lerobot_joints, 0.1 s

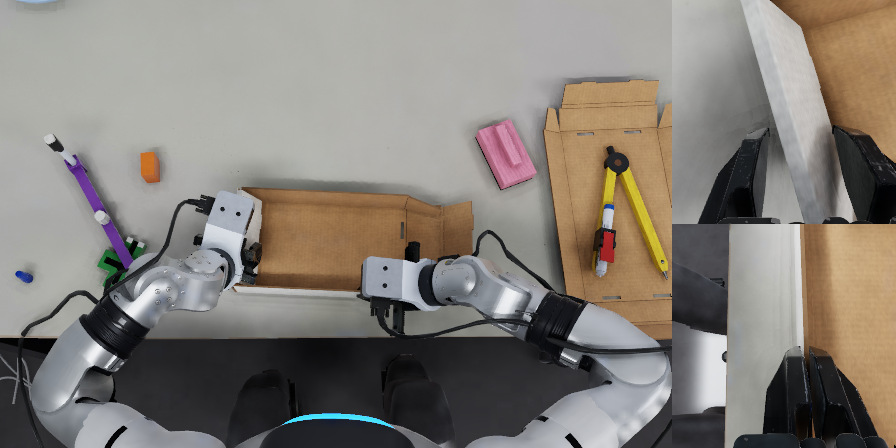R joints -55 -61 75 -18 47 20 30, 232 -26 40, 3 70 -71, 100 -2 3, 2. L joints -34 59 -34 -16 -107 57 49, 296 140 29, 49 -15 -86, -28 -96 1, 37. Camera 60 6 938, 28 1 -96, 3 -100 0
{"right_j1.pos": -54.8, "right_j2.pos": -60.6, "right_j3.pos": 74.8, "right_j4.pos": -18.4, "right_j5.pos": 46.5, "right_j6.pos": 19.6, "right_j7.pos": 30.1, "right_grip.pos": 3, "left_j1.pos": -34.0, "left_j2.pos": 58.8, "left_j3.pos": -34.1, "left_j4.pos": -15.6, "left_j5.pos": -106.7, "left_j6.pos": 57.2, "left_j7.pos": 49.2, "left_grip.pos": 44}

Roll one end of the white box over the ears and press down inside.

{"right_j1.pos": -54.2, "right_j2.pos": -60.7, "right_j3.pos": 74.9, "right_j4.pos": -21.2, "right_j5.pos": 48.3, "right_j6.pos": 22.4, "right_j7.pos": 26.8, "right_grip.pos": 0, "left_j1.pos": -28.7, "left_j2.pos": 56.8, "left_j3.pos": -32.5, "left_j4.pos": -21.1, "left_j5.pos": -107.4, "left_j6.pos": 48.0, "left_j7.pos": 60.2, "left_grip.pos": 37}
